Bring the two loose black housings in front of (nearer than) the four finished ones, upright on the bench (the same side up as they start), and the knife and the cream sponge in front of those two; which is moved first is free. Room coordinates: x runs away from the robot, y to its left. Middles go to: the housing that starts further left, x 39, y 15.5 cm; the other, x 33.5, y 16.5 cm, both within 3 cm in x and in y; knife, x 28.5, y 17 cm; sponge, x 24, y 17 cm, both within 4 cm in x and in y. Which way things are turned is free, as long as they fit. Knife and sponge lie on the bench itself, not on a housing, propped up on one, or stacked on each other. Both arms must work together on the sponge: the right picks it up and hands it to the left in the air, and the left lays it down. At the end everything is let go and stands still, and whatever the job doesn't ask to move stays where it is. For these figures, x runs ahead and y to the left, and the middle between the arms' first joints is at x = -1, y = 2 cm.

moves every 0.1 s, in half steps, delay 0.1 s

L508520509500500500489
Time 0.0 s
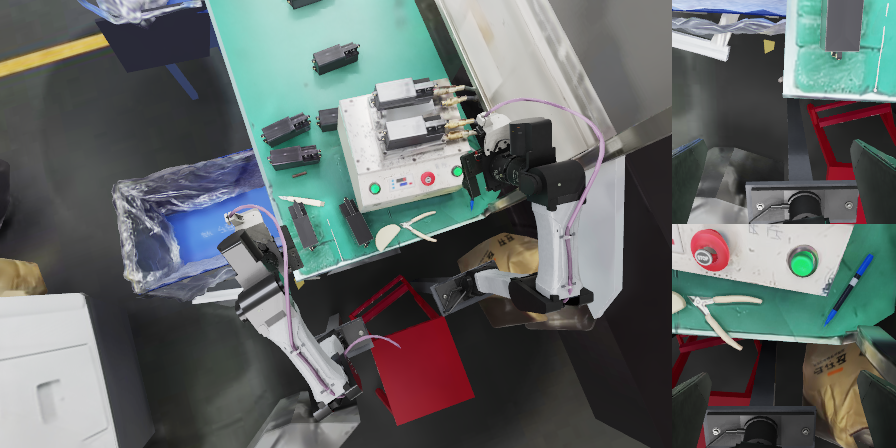C580 R588704317481588543591499542087 L463705267484588545593498536087

L518538518498502499489
L520556529498500499492
L523556534
L520554531501494502500
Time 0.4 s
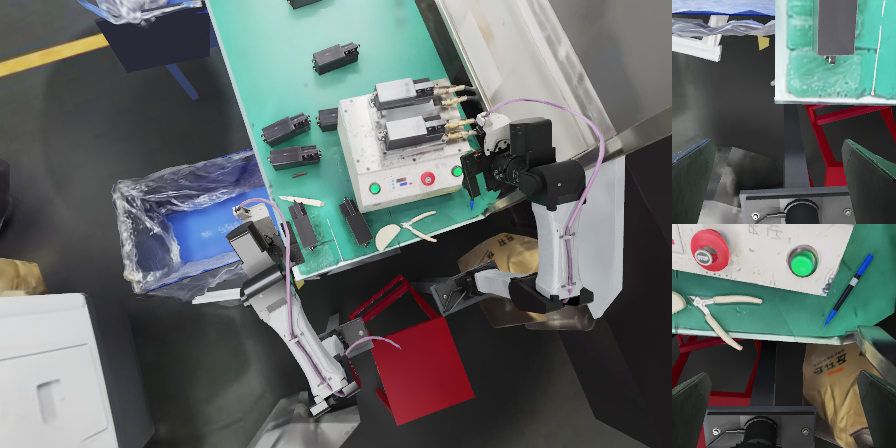C580 R588704317481588543591499542087 L466714272487589543594497534076

L518554531499494504500
L515556534499494504500
L512560535499492504500
L509548526498492501500
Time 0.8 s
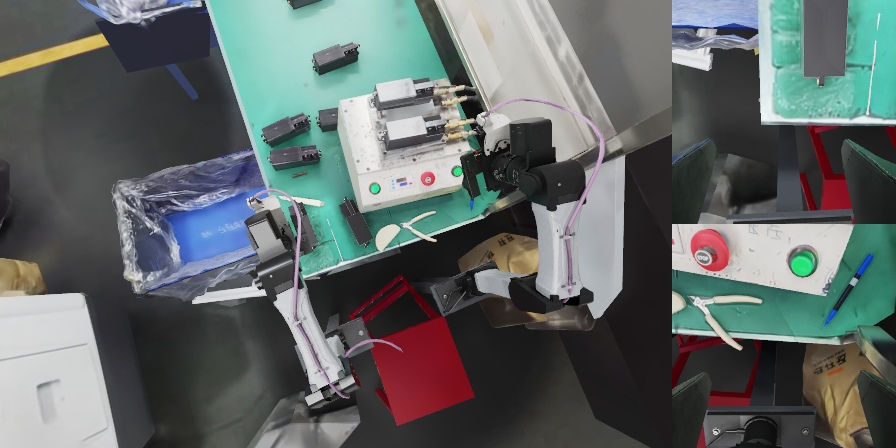C580 R588704317481588543591499542087 L469725278487589543594498533076

L508554528496492501500
L508560534496494501500
L513572540494494500500
L510560528494494500500
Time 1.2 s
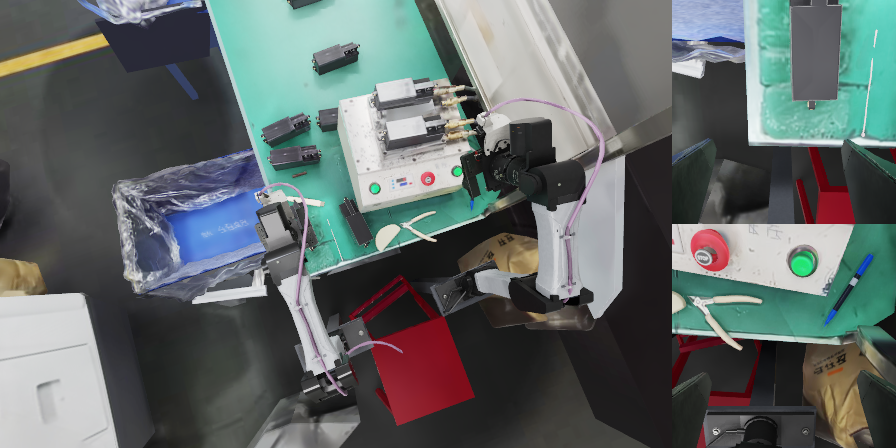C580 R588704317481588543591499542087 L471734284487590542594498534076

L510560528494494500500
L510562535497494503500
L514568538495496503500
L511558524493494502500
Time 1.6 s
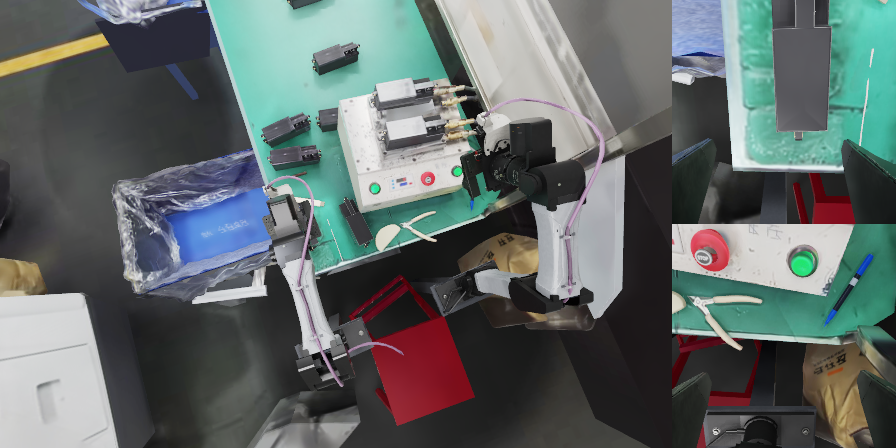C580 R588704317481588543591499542087 L474745290487591540594499534076

L504548520498494501500
L500538519501494502500
L502536515499494502500
L503534511497496503500
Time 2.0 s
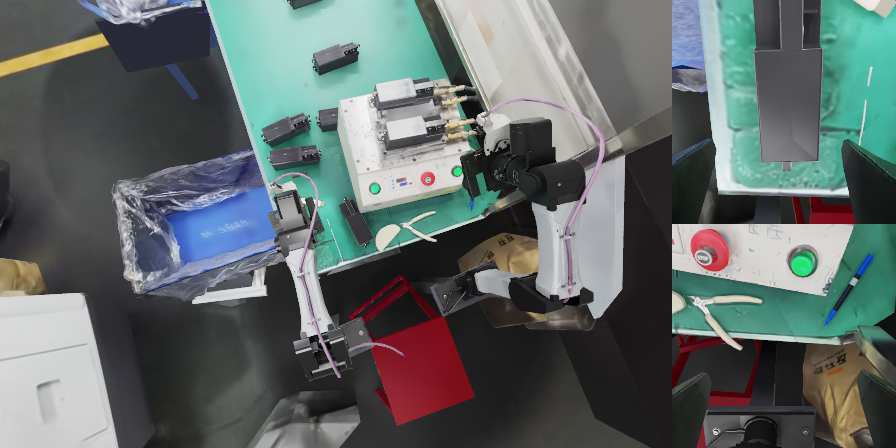C580 R588704317481588543591499542087 L475753293487591538594499535076

L503528511
L501522511
L500518508
L497518510501496502500
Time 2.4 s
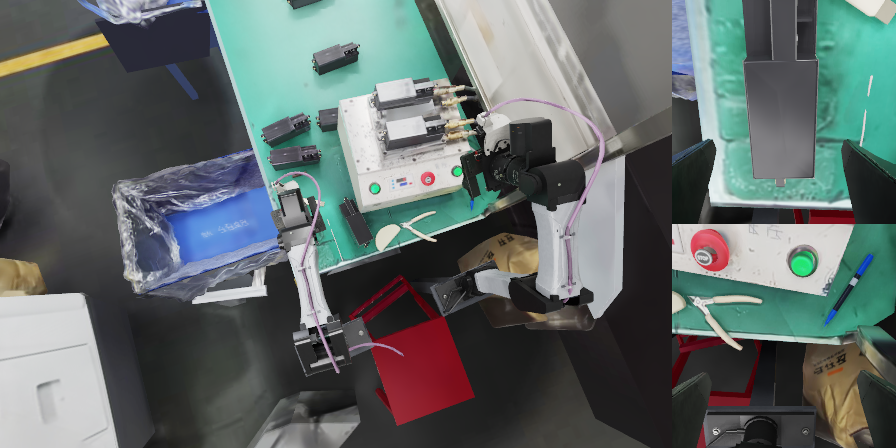C580 R588704317481588543591499542087 L476757294487592538594499535076

L496518511503496503500
L496518511503496503500
L498516508
L498512506
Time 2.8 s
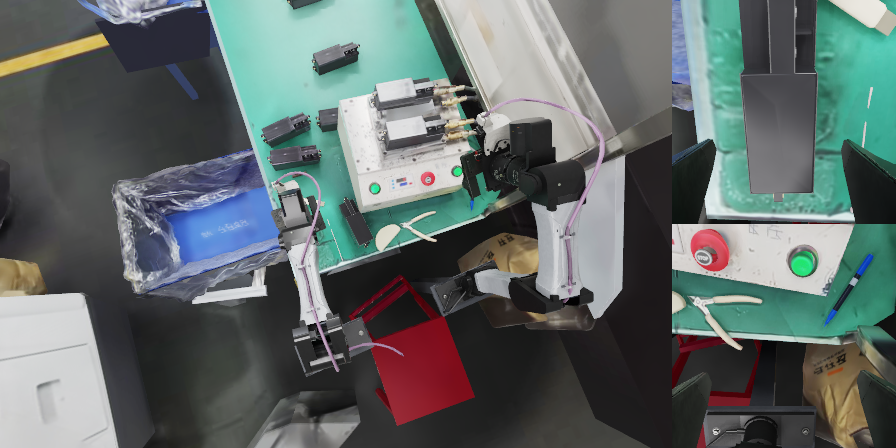C580 R588704317481588543591499542087 L475759296486591539594499535076

L497508503
L497504503
L499504504
L499504504
L499504504
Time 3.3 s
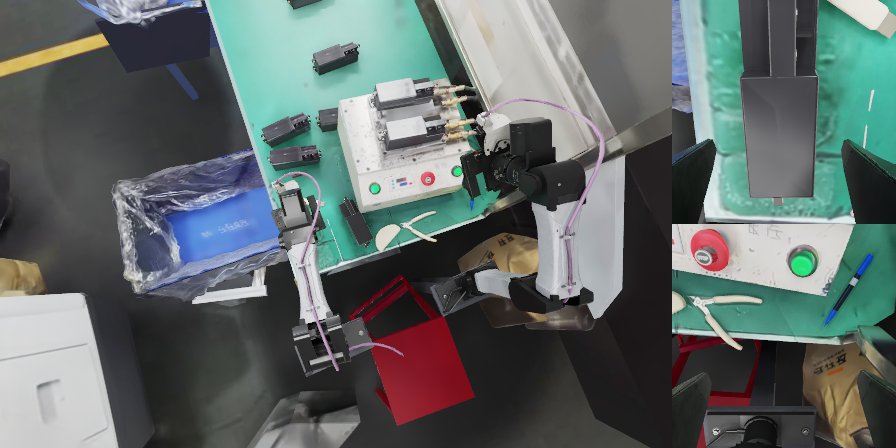C580 R588704317481588543591499542087 L475759296486591539593499536076

L498504501
hold
hold
hold
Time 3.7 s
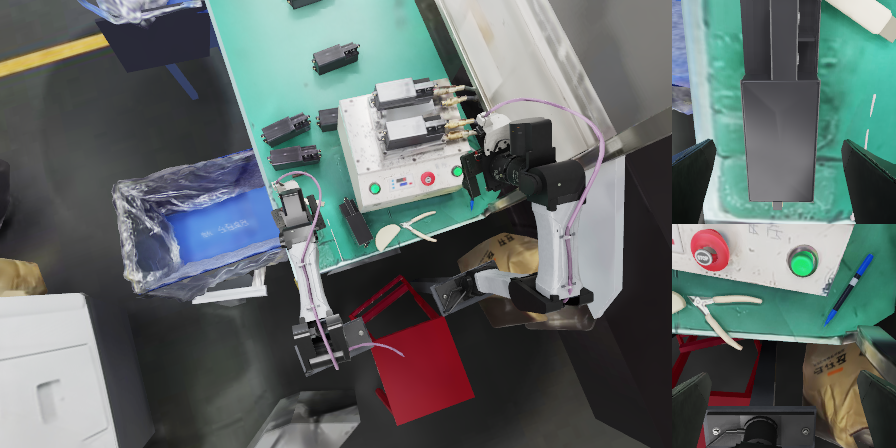C580 R588704317481588543591499542087 L475760296485591539593500537076

hold
L502512499
L503526497
L504532493
L504534493
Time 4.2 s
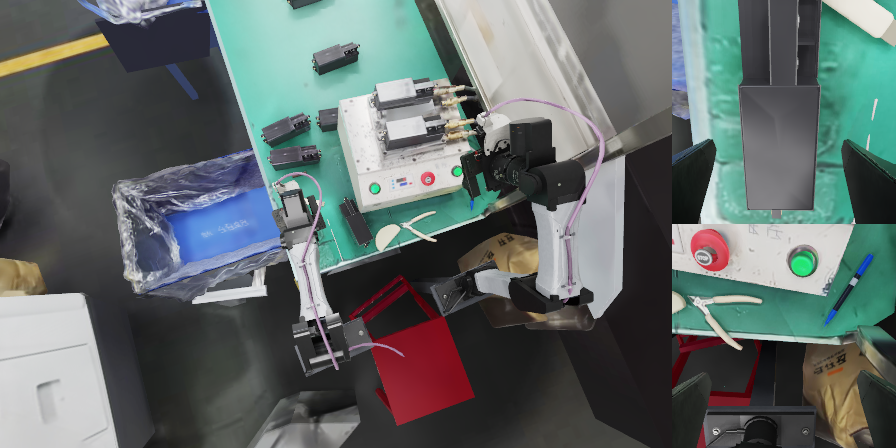C580 R588704317481588543591499542087 L475762296484590540593500537076

L503528497
L502524499
L501520498
L500516500
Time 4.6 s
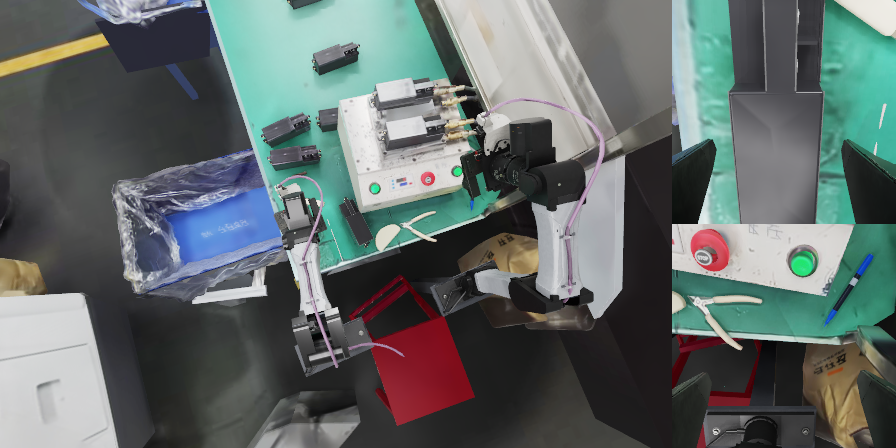C580 R588704317481588543591499542087 L475767296485591539593500537076

L500512500
L500510500
L501506498500500500460
L501502498500500500460
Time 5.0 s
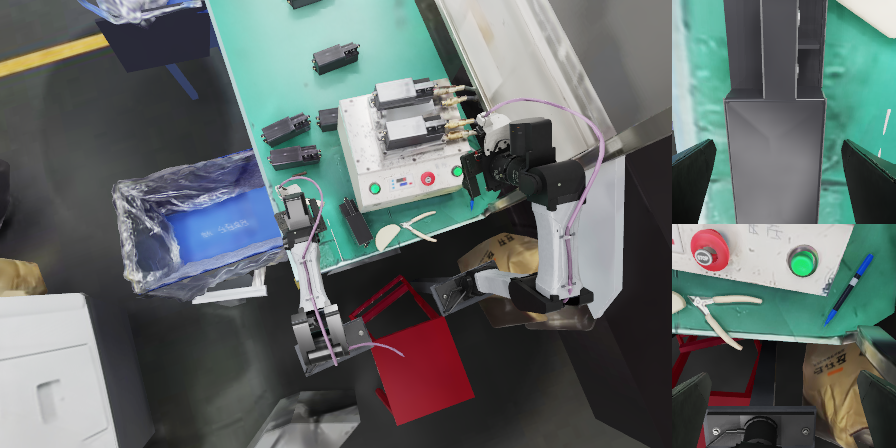C580 R588704317481588543591499542087 L475769296485591539593500537068

L500500500500500500460
L500500500500500500460
L500500500500500500460
L500500500500500500460
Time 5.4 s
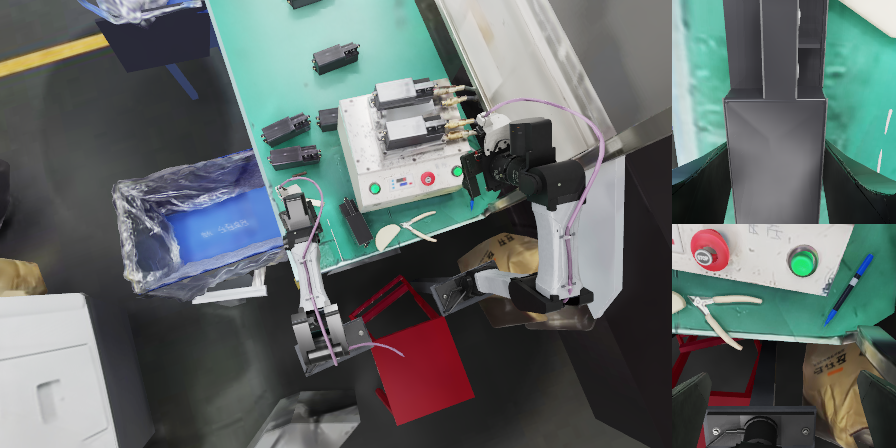C580 R588704317481588543591499542087 L475770296485591539593500537050

L497466510508500500490
L495432522514500502490
L495414522514496502490
L497394524516492503490
L496412534518478503490
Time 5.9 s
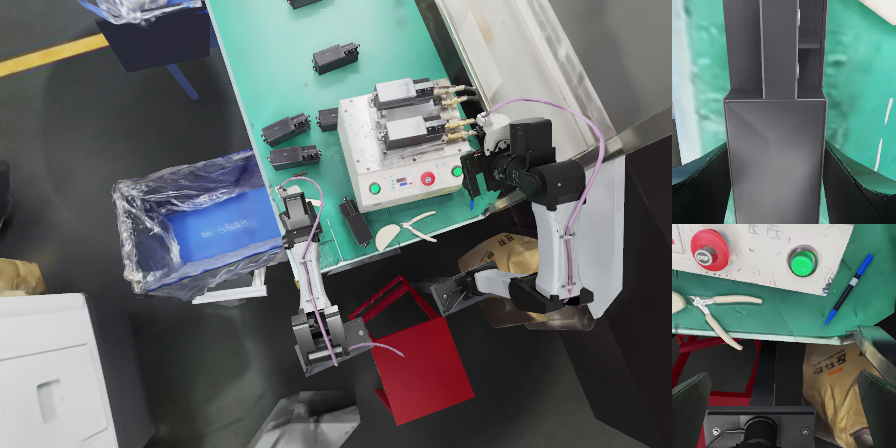C580 R588704317481588543591499542087 L476767294485592536593500538050

L498438535514466502490
L501458530510456501490
L500468527510448501490
L499474529510442501490
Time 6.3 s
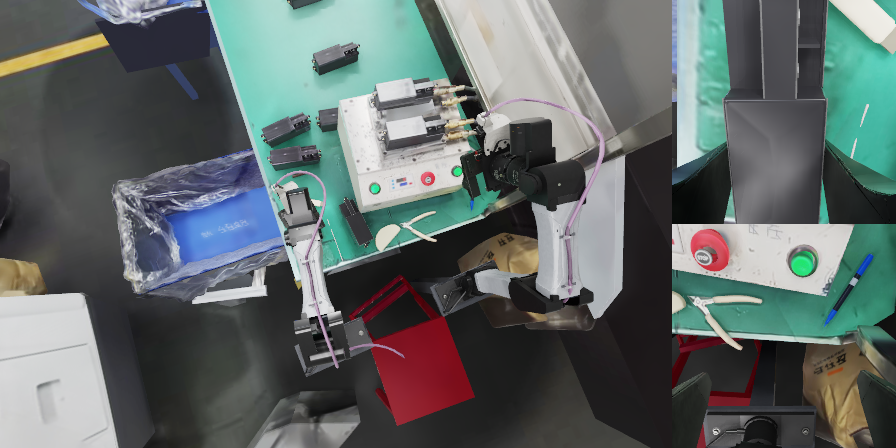C580 R588704317481588543591499542087 L477762297479591535586500551050

L498476527508440500490
L497476530510438501490
L496474532511438504490
L498474533511438504490
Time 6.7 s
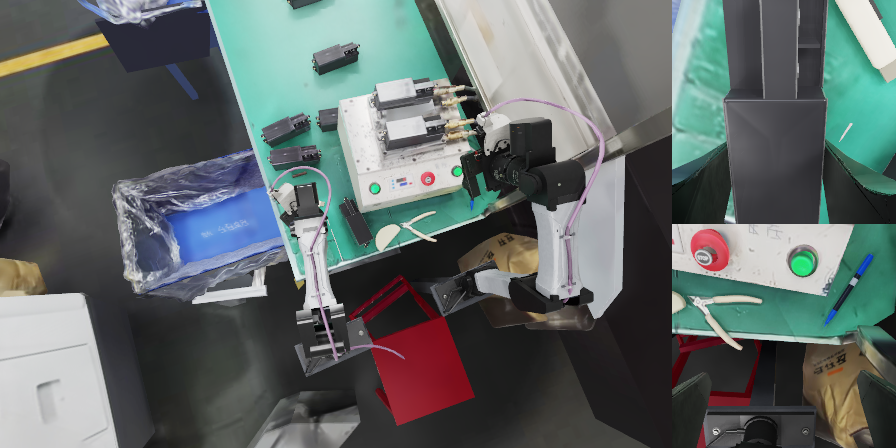C580 R588704317481588543591499542087 L478763298471592527569501572050

L499476531511438504490
L496476532513436504490
L496476532513436504490
L496476532513438504490
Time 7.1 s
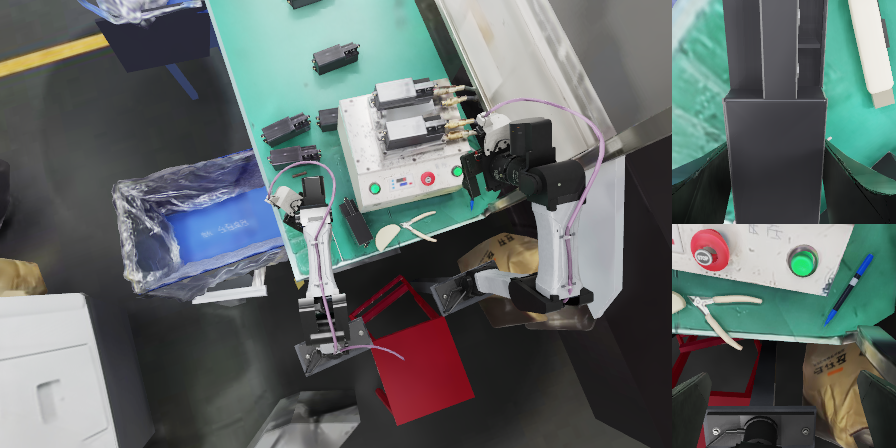C580 R588704317481588543591499542087 L480763299464592516546502589050

L498478533513438504490
L498480533513438504490
L498480533513438504490
L499480531513438504490
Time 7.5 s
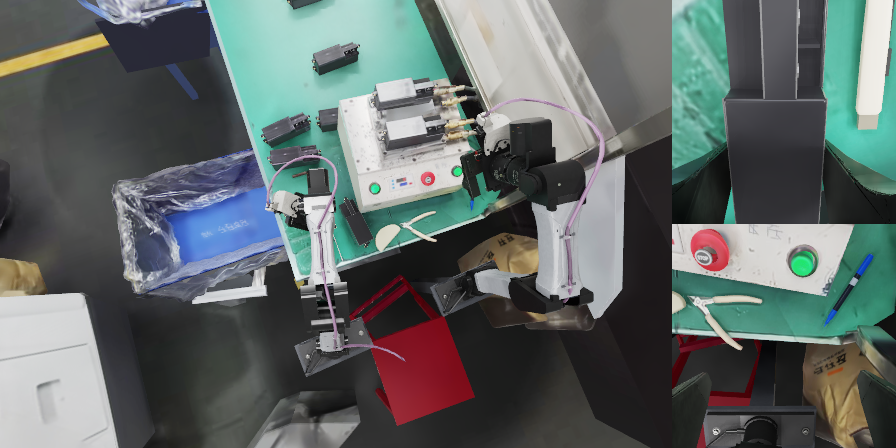C580 R588704317481588543591499542087 L481764300461592505518503598050

L501480532513438504490
L501492525511444505490
L500500519509450505490
L496502511506462506490
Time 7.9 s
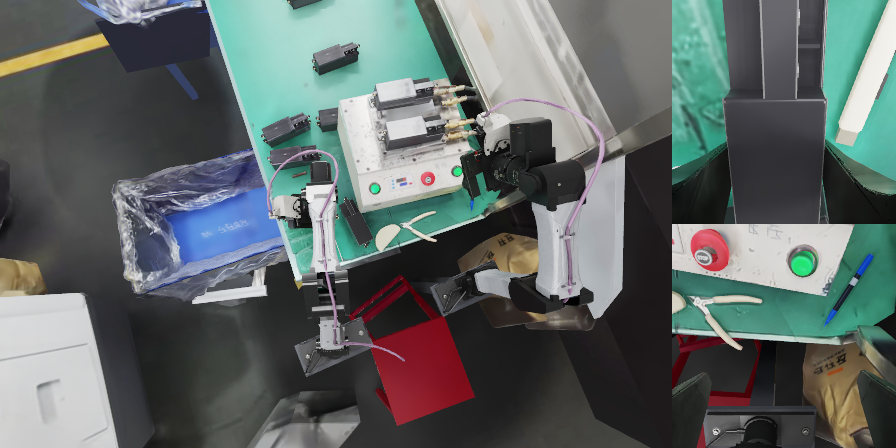C580 R588704317481588543591499542087 L482765302460592493489503599050

L495500517507474504490
L494496521509484505490
L494496521507492504490
L494498519505494504490
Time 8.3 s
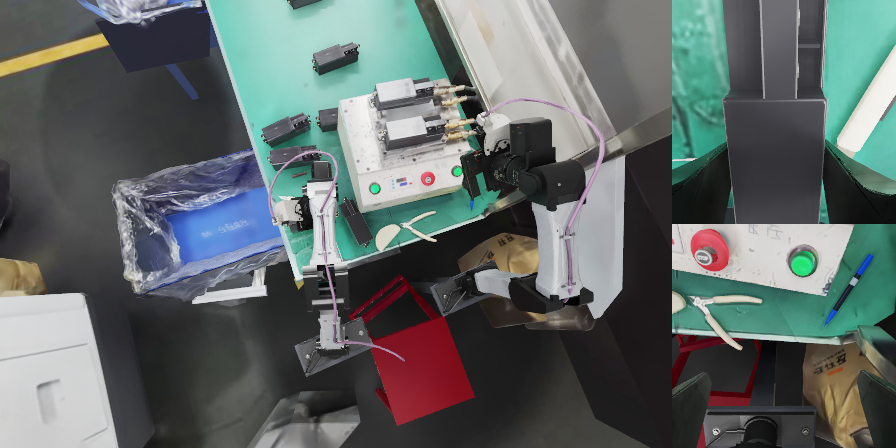C580 R588704317481588543591499542087 L482768301461591488476503597050

L492500519505496504490
L492498519505496504490
L492496519505498504490
L492496519
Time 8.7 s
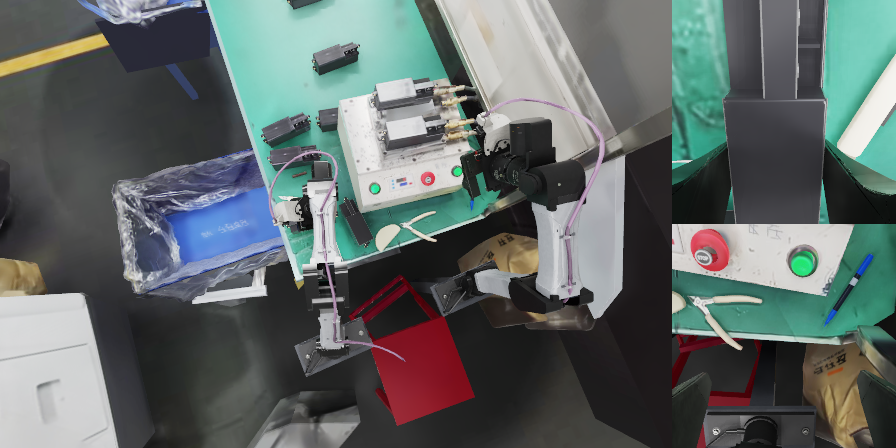C580 R588704317481588543591499542087 L482769301461591487475503597050

L492496519
L492496519
L492496519
L494496513
L496498507
L494498505
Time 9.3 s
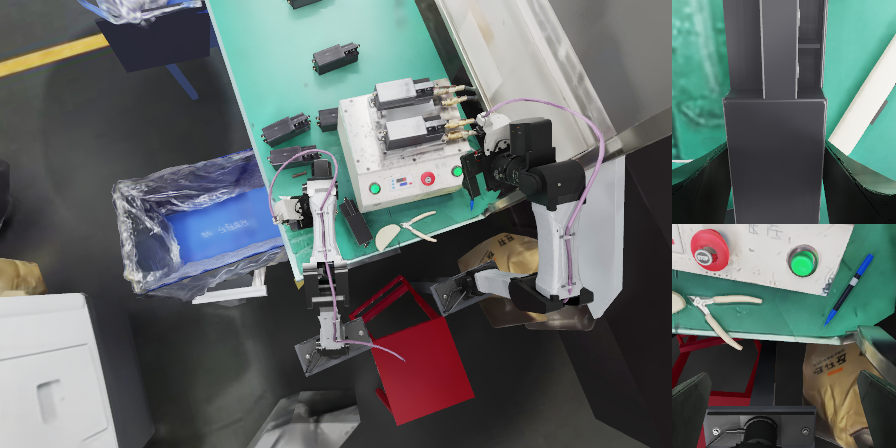C580 R588704317481588543591499542087 L482769303460591488474501597050

L497498503
L498498501
hold
hold
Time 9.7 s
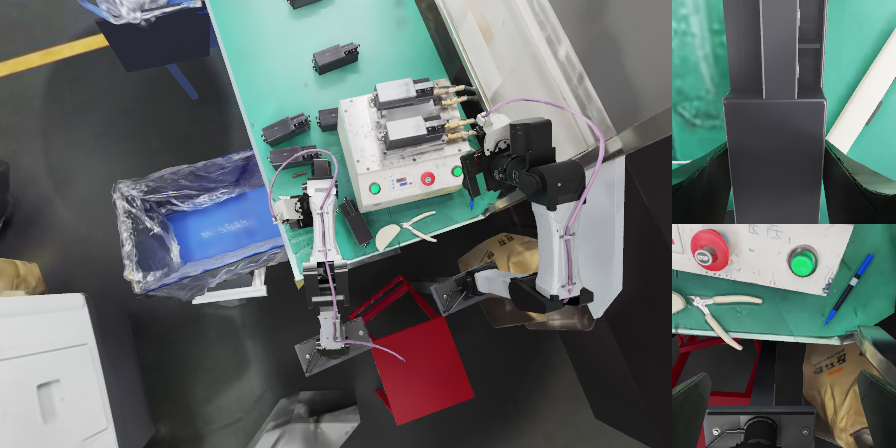C580 R588704317481588543591499542087 L482769304460591489474500597050

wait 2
L501498498500500500514
L500498500500500500508
R481510488502500501488 L491474503504498499507
R463522478504498501488 L483450507509498499500
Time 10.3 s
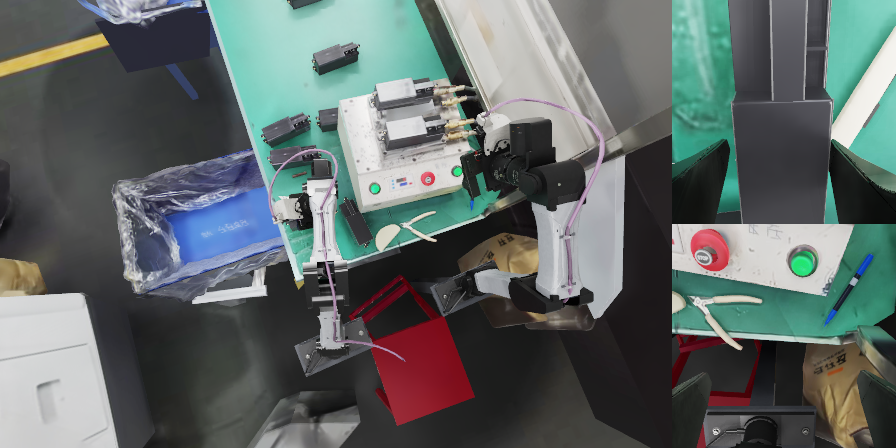C580 R588705317481588543591499542085 L481769304459590489474500596059

R445530468507500504493 L478438504511500499500
R440526465513504506500 L471432493507500498500
R445522468512506508500 L471430487
R444524470510510507500 L464422495507506498500
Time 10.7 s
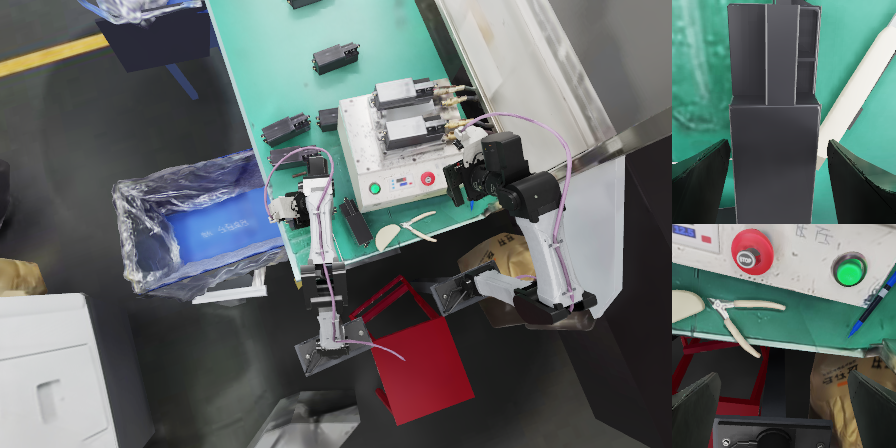C580 R577711313477587544588499547076 L478765305459591490472498596058

R444530472509510505500 L461418498504510499500
R440532471509510505500 L454418499502512499500
R440532471510512507500 L447430515502522499477
R441530474512514508500 L443448530500530500477
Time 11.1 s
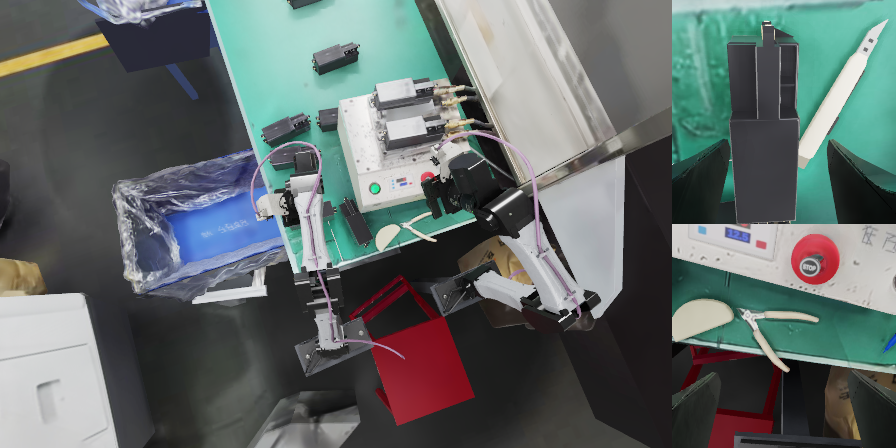C580 R566718308475585547587499548076 L471755306458591492474496596054

R443528474512514508500 L443466537494538498486
R444532479511514505500 L451488529488538498500
R445536481511514505500 L459494525486536498500
R444538485511514504500 L466488523489536496500
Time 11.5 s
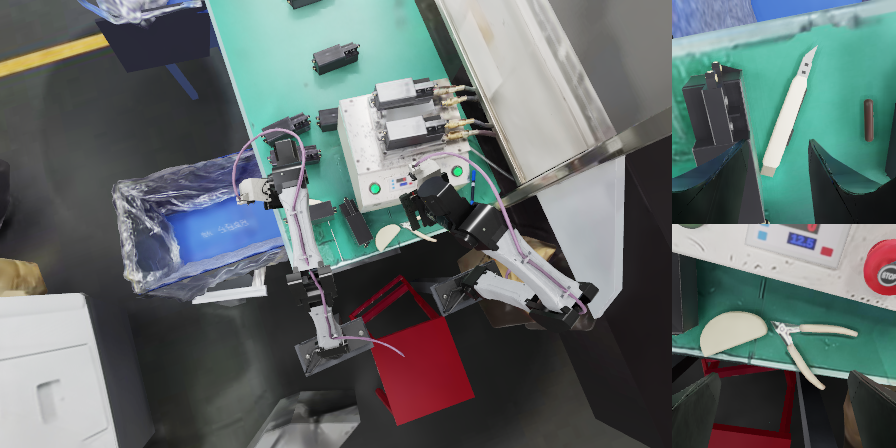C580 R554725302473582551587499548076 L462749314456590500487494599035

R461532492508512502500 L476488518492528498500
R458536495508512500500 L484494510493524496500
R451540495510510503500 L492500506491522495500
R440550490510508503500 L493502508490522493500
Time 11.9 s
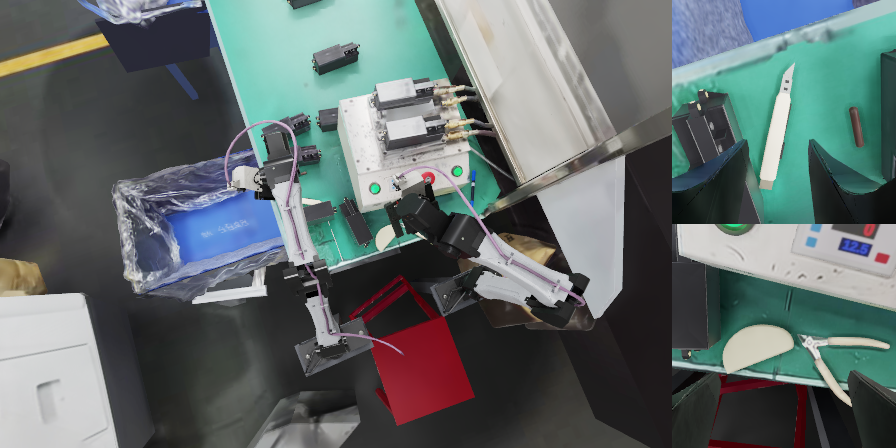C580 R545730299472579554588499547076 L457748318455589503499496600035

R462538493506510500500 L495504503492516493500
R463540497508510500500 L499504498494512492500
R452540500511510505500 L504502493496508493500
R444552498511508504500 L506498495498506493500
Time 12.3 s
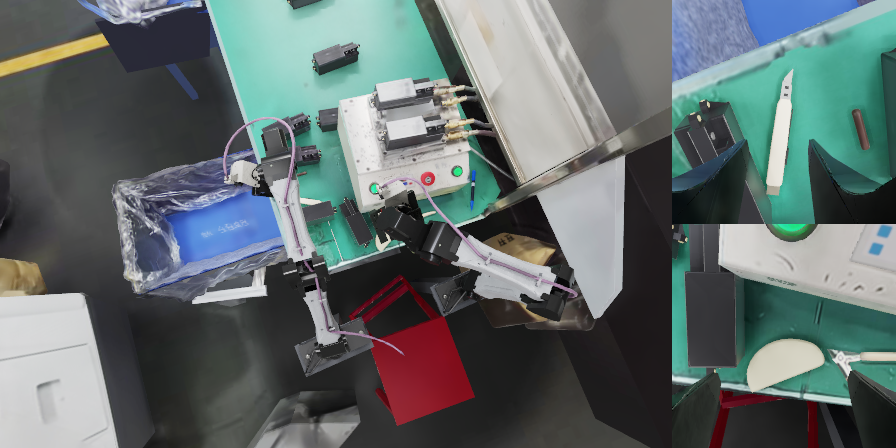C580 R536737297471577557588499547076 L456748320455589503504499600035

R446560498510506501500 L506500494498506493500
R449560503512506502500 L506500495498506493500
R456554505510506501500 L504500495498504493500
R472542504508508500500 L504498495
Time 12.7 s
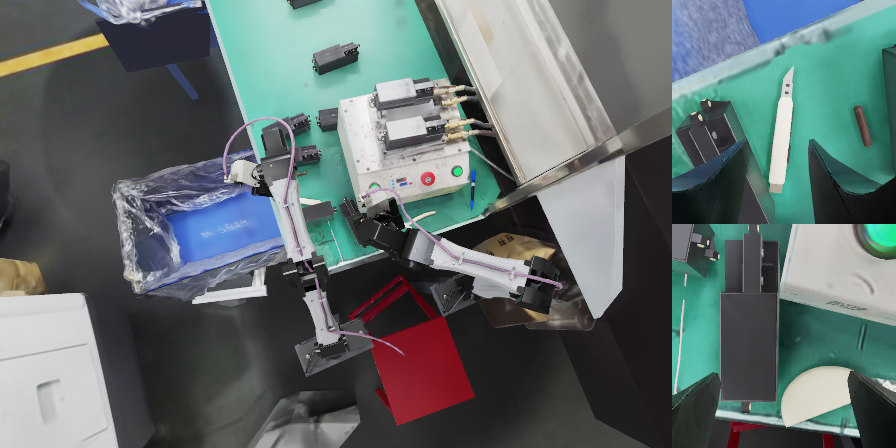C580 R525747296469573561588499547076 L456748319457590503506500600035

R479536506508508500500
R483530507508506502500
R485532508506506502500
R490530505504506499500
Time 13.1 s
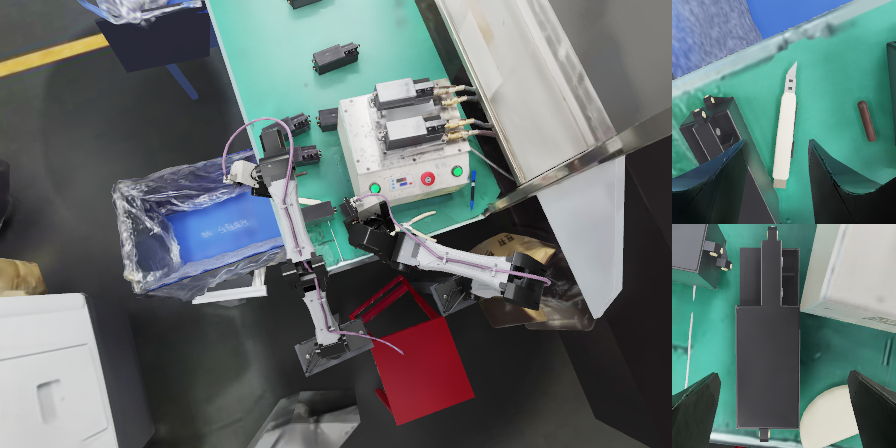C580 R521753297468571563589499546076 L457748319458591503507500600035

R490524505504504499500
R491520503506504500500
R493518504506504500500
R493516504506504502500
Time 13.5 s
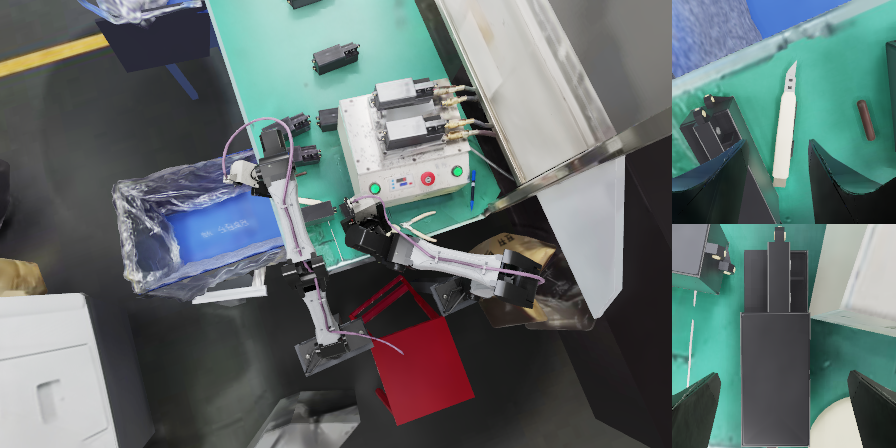C580 R519757297469570564589499545076 L457748319458591503507500600035

R491516508505504506500
R492514506505504506500
R498512506
R501508504
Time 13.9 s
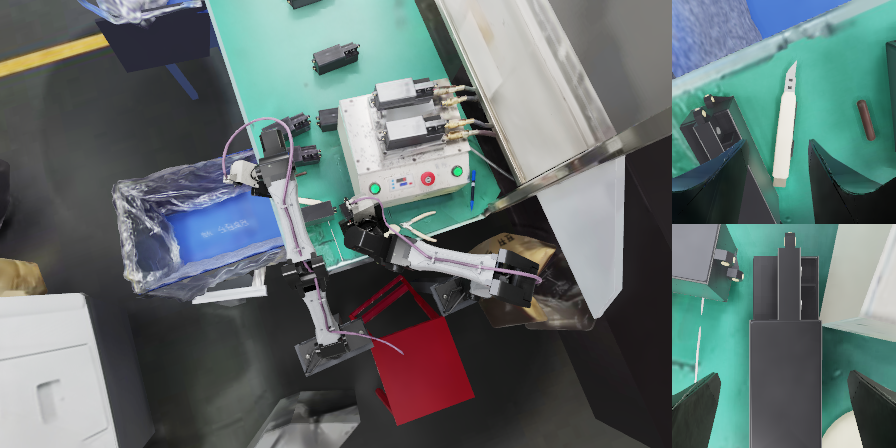C580 R517758298467568565589501545076 L457748319458591503507500600035

R501504504
R501504504
R501504504
R501504504
R501504502
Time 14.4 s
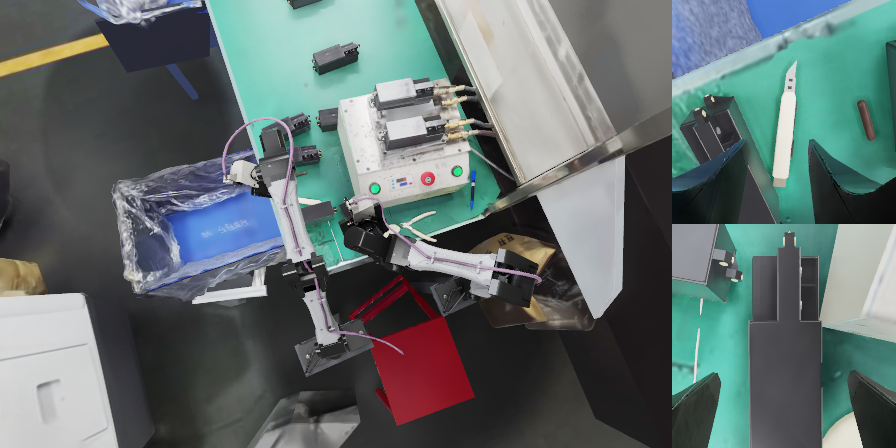C580 R517759298467568565589501545076 L457748319458591503507500600035

hold
hold
hold
hold
